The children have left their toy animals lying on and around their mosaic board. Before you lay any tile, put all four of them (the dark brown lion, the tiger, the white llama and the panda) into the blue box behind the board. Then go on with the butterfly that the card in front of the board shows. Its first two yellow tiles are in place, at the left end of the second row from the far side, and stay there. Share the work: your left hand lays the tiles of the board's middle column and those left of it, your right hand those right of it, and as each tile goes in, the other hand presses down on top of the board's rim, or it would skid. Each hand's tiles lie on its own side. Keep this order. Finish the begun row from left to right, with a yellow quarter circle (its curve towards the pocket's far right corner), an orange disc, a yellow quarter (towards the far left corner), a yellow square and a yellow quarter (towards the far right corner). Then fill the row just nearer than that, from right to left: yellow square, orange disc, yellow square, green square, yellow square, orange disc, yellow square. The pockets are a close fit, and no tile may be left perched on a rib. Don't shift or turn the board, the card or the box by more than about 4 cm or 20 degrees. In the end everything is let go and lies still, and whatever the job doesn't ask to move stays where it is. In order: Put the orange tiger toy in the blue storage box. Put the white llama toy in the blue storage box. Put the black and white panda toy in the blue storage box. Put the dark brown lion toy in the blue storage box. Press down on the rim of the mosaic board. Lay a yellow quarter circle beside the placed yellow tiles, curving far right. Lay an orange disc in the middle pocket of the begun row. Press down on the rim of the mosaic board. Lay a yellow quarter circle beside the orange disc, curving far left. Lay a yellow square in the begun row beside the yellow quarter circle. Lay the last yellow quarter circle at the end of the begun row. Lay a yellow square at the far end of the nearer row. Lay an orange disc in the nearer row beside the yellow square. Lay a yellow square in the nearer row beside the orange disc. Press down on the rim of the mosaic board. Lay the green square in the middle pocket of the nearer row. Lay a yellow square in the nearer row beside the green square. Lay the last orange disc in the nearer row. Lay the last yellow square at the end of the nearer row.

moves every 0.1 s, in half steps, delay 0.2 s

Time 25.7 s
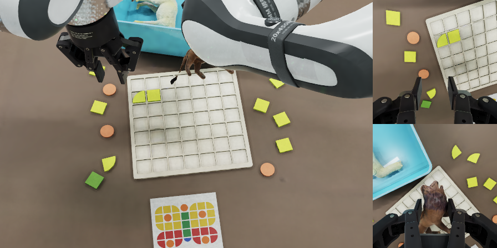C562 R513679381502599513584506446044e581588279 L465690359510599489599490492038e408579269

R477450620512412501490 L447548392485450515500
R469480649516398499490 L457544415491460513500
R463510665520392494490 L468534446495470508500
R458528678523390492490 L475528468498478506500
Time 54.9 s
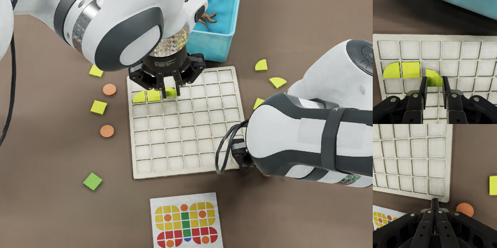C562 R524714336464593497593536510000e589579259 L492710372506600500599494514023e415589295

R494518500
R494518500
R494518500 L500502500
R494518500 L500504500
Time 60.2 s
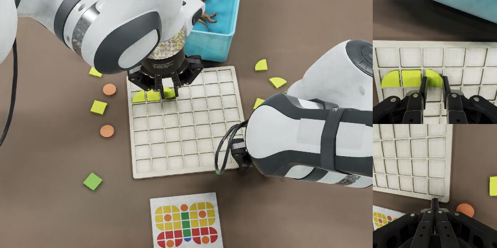C562 R523714336464593498593536510000e589579260 L491714374506600501599494514023e415590297

R496518500 L488504499
R496518500 L484504499
R496518500 L482506499
R496518500 L478508500
R496518500 L478508500
R496518500 L478506500
R496518498 L484504499
R496518498 L490502501
R496518498 L490502501
R496518498 L490502501
R496518498 L490502501
R496518498 L490502501
R496518498 L490502501
R496518498 L490502501
R496518498 L490502501
R496518498 L490502501
R496518498 L490502501
R496518498 L490502501
R496518498 L490502501
R496518498 L490502501
R496518498 L490502501
R496518498 L492502501
R496518498 L492500501
R496518498 L494500500
R496518498 L496498500
R496518498 L498494500
R496518498 L500492500
R496518498 L500486498
R496518498 L500480496
R496518498 L500474494
R496518498 L499470492
R496518498 L499472492
R496518498 L499472490
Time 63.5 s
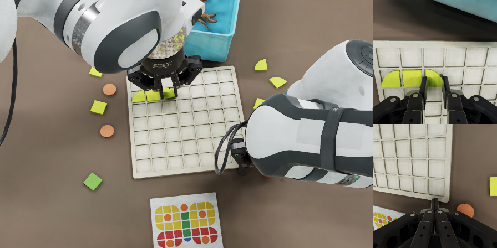C562 R523714336464593498593536510000e589579260 L490714374506600501599494513023e415590297

R496518498 L501474492
R496518498 L501474492
R496518498 L501474492
R496518498 L501474492
R496518498 L501474492
R496518498 L503474492
R496518498 L506476494
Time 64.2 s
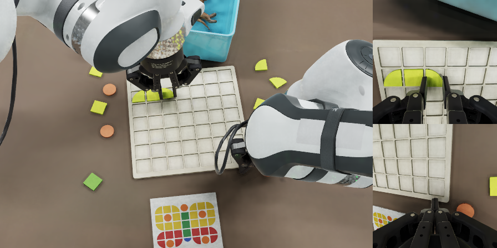C562 R523714336464593498593536510000e589579260 L490714373505600500599495513023e415590297

R496518498 L506482496
R496518498 L504490498
R496518498
R496518498 L500504498
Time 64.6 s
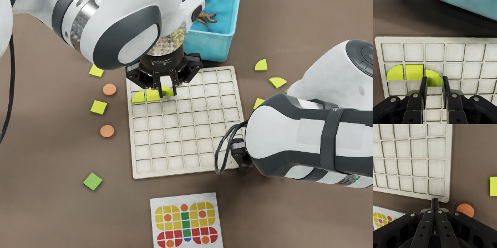C562 R523714336464593498593536510000e589579260 L490710373505600500599495513023e415589295

R496518498 L500506498
R496518498 L500506498
R496518498 L502506498
R496518498 L502504500
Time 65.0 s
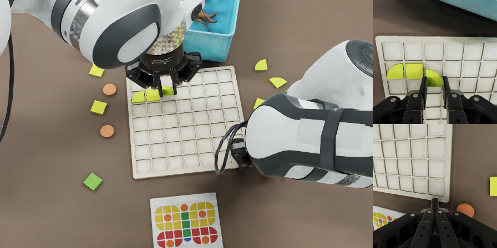C562 R523714336464593498593536510000e589579260 L490710372505600500599495513023e415589295

R496518498 L502504502
R496518498 L502502502
R496518498 L502502504
R496518498 L502502504
R496518498 L502504504
R496518498 L504506504
R496518498 L504510502
R496518498 L502516502
R496518498 L502520502
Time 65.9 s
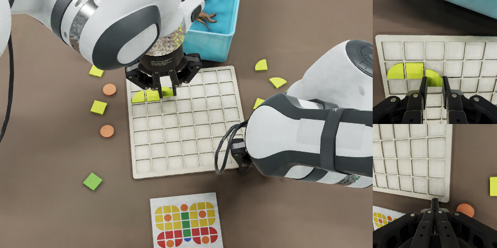C562 R523714336464593498593536510000e589579260 L490710372505600500599495513023e415589295

R496518498 L502522502
R496518498 L500522504
R496518498 L500518504
R496518498 L500514506
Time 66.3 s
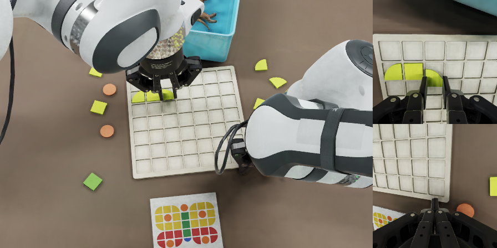C562 R523714336464593498593536510000e589579260 L490713372506600499599494513023e415589296

R496518498 L498512506
R496518498 L498508506
R496518498 L498508506
R496518498 L498508506
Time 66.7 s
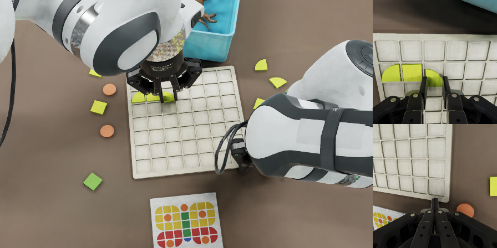C562 R523714336464593498593536510000e589579260 L491714372507600499599494514023e415590296

R496518498 L498508506
R496518498 L498508506
R496518498 L498508506
R496518498 L498508506
R496518498 L498508504
R496518498 L498508504
R496518498 L498508502
R496518498 L498508502
R496518498 L498506502
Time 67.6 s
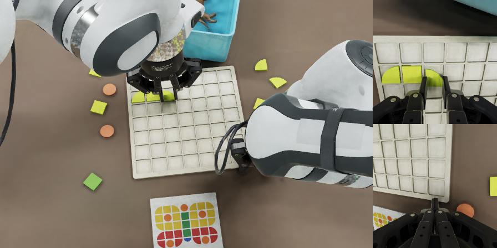C562 R523714336464593498593536510000e589579260 L491714372506600500599494513023e415590296

R496518498 L498506502
R496518498 L498506502
R496518498 L498506502
R496518498 L498506502
R496518498 L498506502
R496518498 L498506502
R496518498 L498506502
R496518498 L494506504
R496518498 L488508505
R496518498 L485508507
R496518498 L479508508
R496518498 L480508506
R496518498 L482508503
R496518498 L486504505
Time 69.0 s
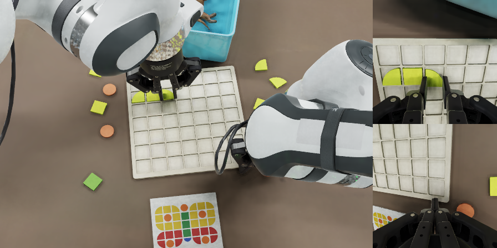C562 R523714336464593498593536510000e589579260 L490714373506600501599494513023e415590297

R496518498 L487502509
R496518498 L489500515
R496518498 L489498519
R496518498 L489498519
R496518498 L489498517
R498518498 L495500508
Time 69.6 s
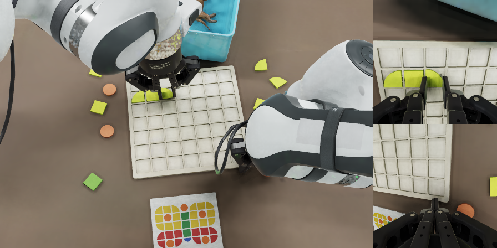C562 R523714336464593498593536510000e589579260 L490714374506600501599494514023e415590297

R498518498 L498502500
R498518498
R498518498
R498518498
R498518498
R498518498
R498518498
R498518498
R498518498
R498518498
R498518498
R498518498
R498518498
R498518498
R498518498 L498500500498500500514
R498518498 L498500500498500500508
R498518498 L498500500498500500508
R498518498 L500496500
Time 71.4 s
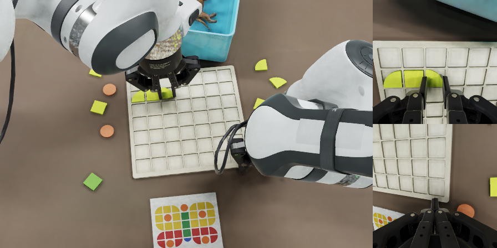C562 R523714336464593498593536510000e589579260 L490714374506600501599494514027e415590297

R498518498 L500492500
R498518498 L502488500
R498518498 L502476500
R498518498 L502466498
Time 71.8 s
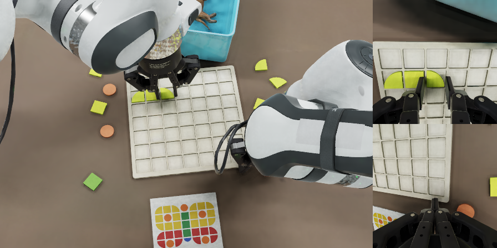C562 R523714336464593498593536510000e589579260 L489714374506600501599494514031e415590297

R498518498 L490456501504500502500
R498518498 L480446502508500501500
R498518498 L450442504516500505500
R498518498 L422438506525502508500
R498518498 L394450504533502509500
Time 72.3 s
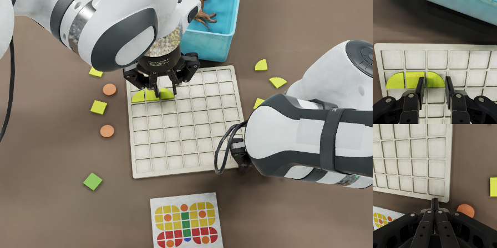C562 R523714336464593498593536510000e589579260 L488713375505600502599495514031e414589296

R498518498 L376464500539502511500
R498518498 L377484493539500509518
R498518498 L385498489537500509518
R498518498 L413504485529498506517
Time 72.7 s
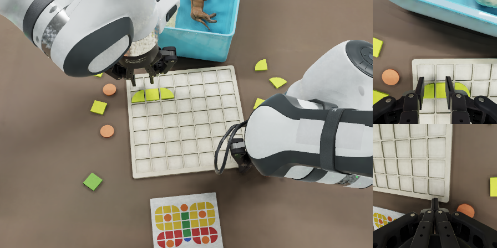C562 R523714336464593498593536510000e589579260 L473711380499599517599499511033e412586290

R498518498 L439506485520498502505
R498518498 L465502487514498499500
R498518498 L481498489510498499500
R498518498 L483500487506496500500
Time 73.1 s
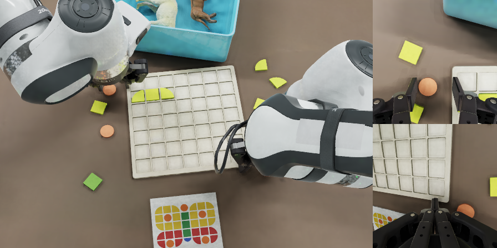C562 R523714336464593498593536510000e589579260 L464715379497596527599501510049e410584286

R498518498 L483502487
R498518498 L483504487
R498518498 L483504487
R498518498 L483504485
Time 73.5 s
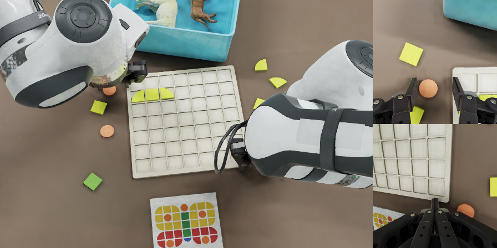C562 R523714336464593498593536510000e589579260 L463715380497595530599500510050e409584286

R498518498 L483504485
R498518498 L483504485
R498518498 L483504485
R498518498 L483504485
R498518498 L485504485
R498518498 L483504485
R498518498 L483504485
R498518498 L485504485
R498518498 L485504485
R498518498 L483504485
R498518498 L483504485
R498518498 L483504485
R498518498 L485502485
R498518498 L485500487
R498518498 L485498487
R498518498 L487494489
R498518498 L489490491
R498518498 L491484491500498500500
R498518498 L491480493
R498518498 L491476493
R498518498 L489474491
R498518498 L489474491
R498518498 L487474489
R498518498 L485476487
R498518498 L483478485
R498518498 L481480483
R498518498 L481480483
R498518498 L481480483
R498518498 L481480483
R498518498 L481480483
R498518498 L483480485
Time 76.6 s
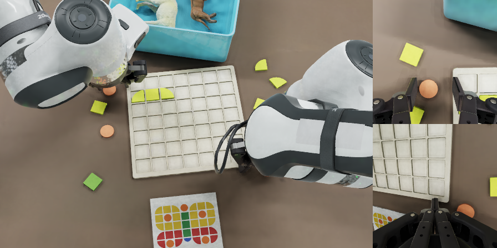C562 R523714336463593498593536510000e589579260 L463715380497595531599500510050e409583286

R498518498 L491480489
R498518498 L500480496
R498518498 L506486500
R498518498 L508494501
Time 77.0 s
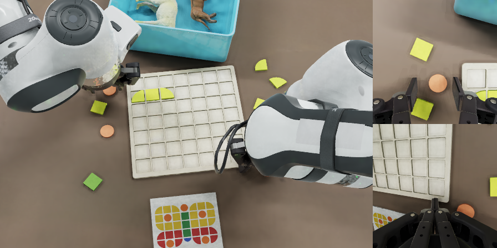C562 R523714336463593498593536510000e589579260 L460713377496595530599500511050e409582283

R498518498 L508502501
R498518498 L506506502
R498518498 L504506504
R498518498 L502506504
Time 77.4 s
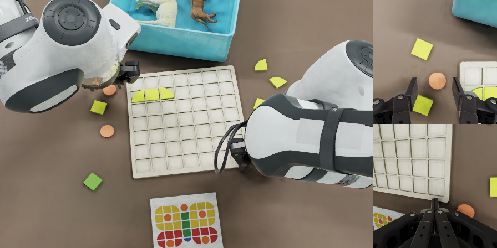C562 R523714336463593498593536510000e589579260 L461712377497595531599500511050e408582281

R498518498 L502506504
R498518498 L504504506
R498518498 L504504506
R498518498 L504504506
R498518498 L504504506
R498518498 L504502506
R498518498 L502500506
R498518498 L502500504
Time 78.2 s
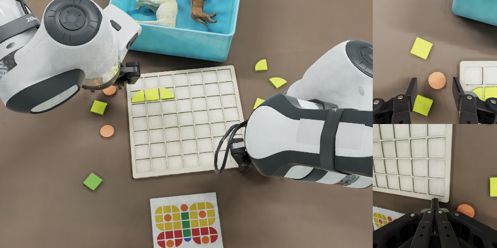C562 R523714336463593498593536510000e589579260 L461712377497595531599500511050e408582282

R498518498
R498518498
R498518498
R498518498
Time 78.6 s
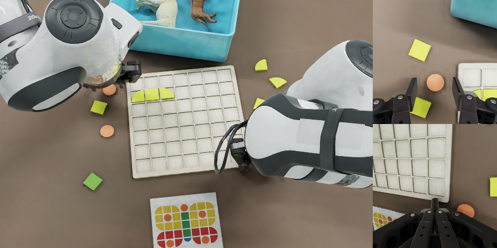C562 R523714336463593498593536510000e589579260 L461713378497595530599500511050e409582282

R498518498 L498500498
R498518498 L498502498
R498518498 L498506500
R498518498 L498508500
R498518498 L498512500
R498518498 L498514500
R498518498 L500514502
R498518498 L500512502
R498518498 L500510504
R498518498 L500506506
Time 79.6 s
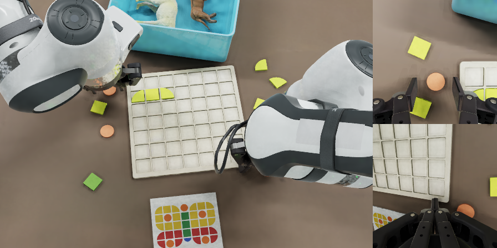C562 R523714336463593498593536510000e589579260 L461714377497596529599500511050e409582283

R498518498 L500504506
R498518498 L501502508
R498518498 L501502508
R498518498 L501502508
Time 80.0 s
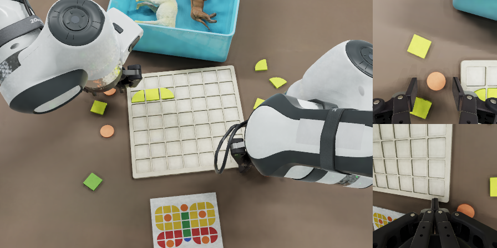C562 R523714336463593498593536510000e589579260 L461715377496596529599501511050e409583284

R498518498 L500502506
R498518498
R498518498
R498518498
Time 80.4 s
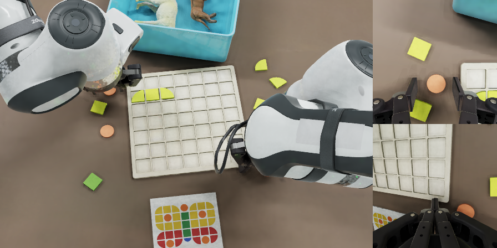C562 R523714336463593498593536510000e589579260 L461715378497595530599500511050e409583284

R498518498
R498518498
R498518498
R498518498
R498518498
R498518498
R498518498
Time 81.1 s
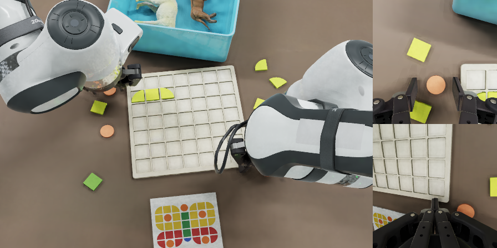C562 R523714336463593498593536510000e589579260 L461716378497595531599500511050e409583285

R498518498
R498518498 L500500498498498500460
R498518498 L500502498498498500460
R498518498 L500502498498498500460
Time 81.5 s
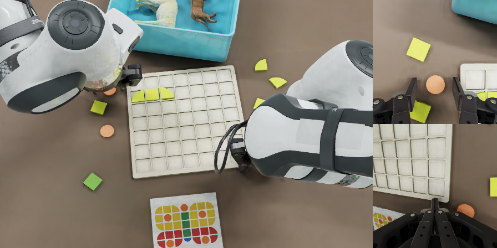C562 R523714336463593498593536510000e589579260 L461715378497595531599500511047e409583285

R498518498 L500502498498500500468
R498518498 L500500498498500500476
R498518498 L500500498498500500476
R498518498 L500496498498500500476
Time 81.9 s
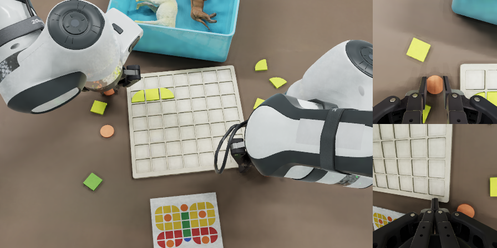C562 R523714336463593498593536510000e589579260 L461715378497595531599500511024e409583285

R498518498 L500492498
R498518498 L502482498
R498518498 L504472496498498500490
R498518498 L522460494494490496490
R498518498 L539452489490484495490
R498518498 L573446484483474489490
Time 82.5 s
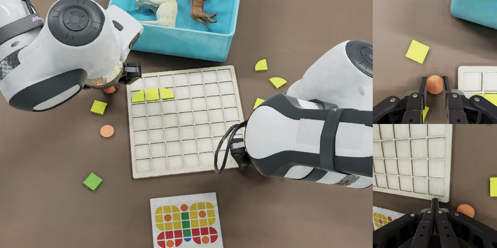C562 R523714336463593498593536510000e589579260 L462714379498595530599498514024e409583284

R498518498 L597446482479466486490
R498518498 L623460482475456482490
R498518498 L639476483470448480490
R498518498 L635502488468448480490
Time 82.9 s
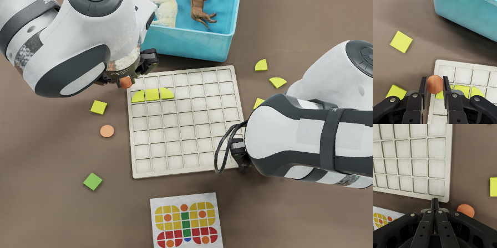C562 R523714336463593498593536510000e589579260 L472707377499597523596494527024e411583284

R498518498 L626522492469452482490
R498518498 L596534499473464488490
R498518498 L572538502479472490490
R498518498 L544532501485482493490
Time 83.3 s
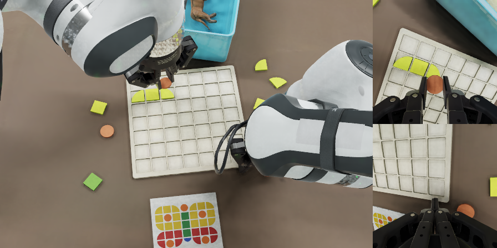C562 R523714336463593498593536510000e589579260 L490705375503599511586491551024e415586289

R498518498 L524524500490490495490
R498518498 L512512497494494496490
R498518498 L508504495496496498490
R498518498 L506498496
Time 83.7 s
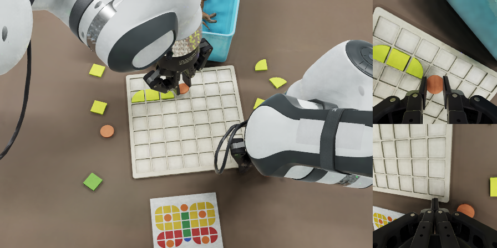C562 R523714336463593498593536510000e589579260 L497711376505600506581493558024e419591297

R498518498 L506496496
R498518498 L504496498
R498518498 L504496498
R498518498 L504496498
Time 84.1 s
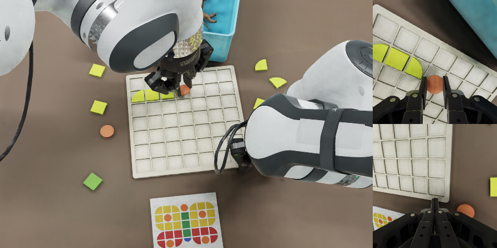C562 R523714336463593498593536510000e589579260 L497711375505600506580492559024e419591297

R498518498 L502498496
R498518498
R498518498
R498518498
R498518498
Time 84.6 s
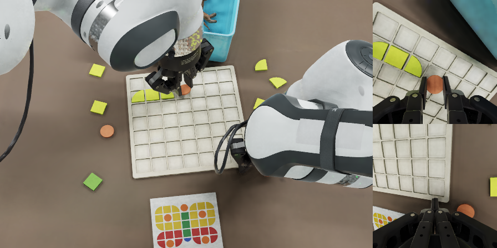C562 R523714336463593498593536510000e589579260 L497711375506600505580493560024e419591297

R498518498
R498518498
R498518498
R498518498
R498518498 L500502500
R498518498 L500506500
R498518498 L500512500
R498518498 L500516500
R498518498 L500520500
R498518498 L500520502
R498518498 L500518504
R498518498 L500514506
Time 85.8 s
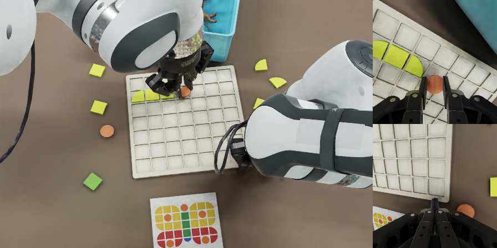C562 R523714336463593498593537510000e589579260 L497713374505600503580494560024e419592298

R498518498 L500512506
R498518498 L501508508
R498518498 L501508508
R498518498 L501508508
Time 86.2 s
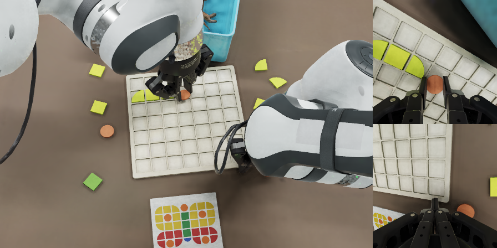C562 R523714336463593498593537510000e589579260 L497714374505600503580494560024e419592298

R498518498 L501508508
R498518498 L499506508
R498518498 L498506504
R498518498 L496506502
R498518498 L496506500
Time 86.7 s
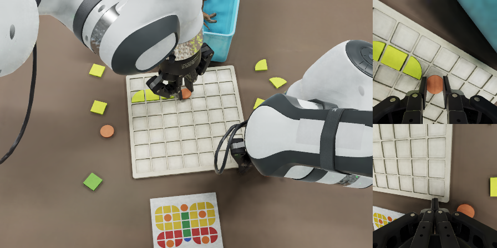C562 R523714336463593498593537510000e589579260 L498714375506600504580493560024e419592298

R498518498 L496506500
R498518498 L496506500
R498518498 L496506500
R498518498 L496506498
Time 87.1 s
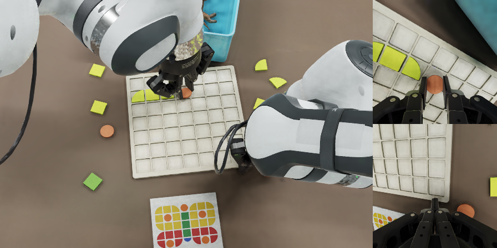C562 R523714336463593498593537510000e589579260 L498714375506600504580493560024e419592298

R498518498 L496506498
R498518498 L494506498
R498518498 L494506498
R498518498 L488506501
R498518498 L482508503
R498518498 L476508504
R498518498 L470510504
R498518498 L470510502
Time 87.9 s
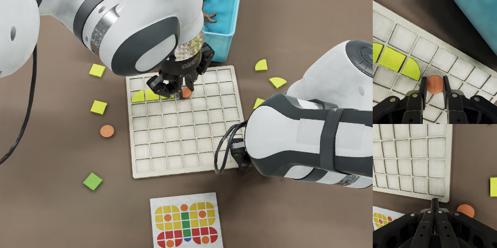C562 R523714336463593498593537510000e589579260 L498714375506600505580492559024e419592298

R498518498 L470510502
R498518498 L472508504
R498518498 L473506510
R498518498 L475504514
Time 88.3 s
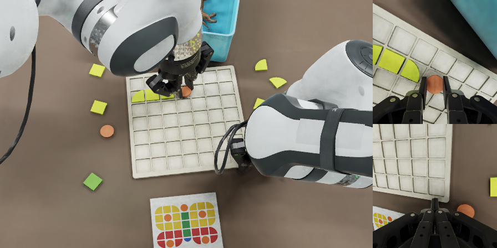C562 R523714336463593498593537510000e589579260 L498714376507600506580491559024e419592298

R498518498 L475502518
R498518498 L477502516
R498518498 L479502514
R498518496 L484504505
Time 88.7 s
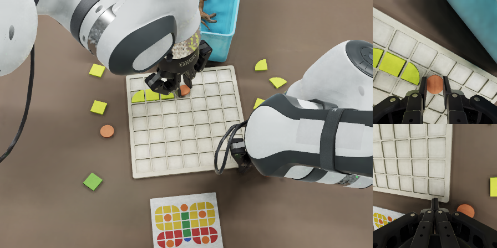C562 R523714336463593498593537510000e589579260 L497714377507600506580491559024e419592298

R498518496 L490504497
R498518496 L490504497
R498518496 L490504497
R498518496 L490504497
R498518496 L490504497
R498518496 L490504497
R498518496 L490504497
R498518496 L490504497
R498518496 L490504497
R498518496 L490504497
R498518496 L490504497
R498518496 L490504497
R498518496 L490504497
R498518496 L490504497
R498518496 L488506497
R498518496 L484508499
R498518496 L482508499
R498518496 L478510500
R498518496 L478510500
R498518496 L478510500
R498518496 L484508499
R498518496 L490504499
R498518496 L490504499
R498518496 L490504499
R498518496 L490504499
R498518496 L490504499
R498518496 L490504499
R498518496 L490504499
R498518496 L490504499
R498518496 L490504499
R498518496 L490504499
R498518496 L490504499
R498518496 L490504499
R498518496 L490504499
R498518496 L490504499
R498518496 L492504499496500502514
R498518496 L492504499496500502507
R498518496 L494502498496500502507
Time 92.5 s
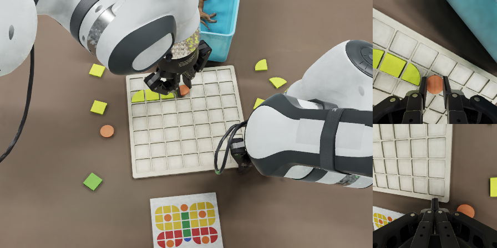C562 R523714336463593498593537510000e589579260 L497714377507600506580491559024e419592299

R498518496 L496498498
R498518496 L500494498
R498516496 L504488498
R498514498 L504478498
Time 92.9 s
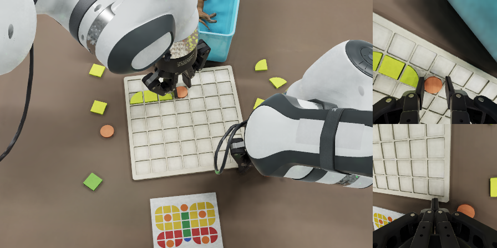C562 R523714336463593498592537510000e589579260 L496715377506600505580492559031e419592299

R498510498 L504468498
R500504498 L501454488498504498500
R500498498498500500500 L500444478500508494500
R500486498 L494434450501516488500
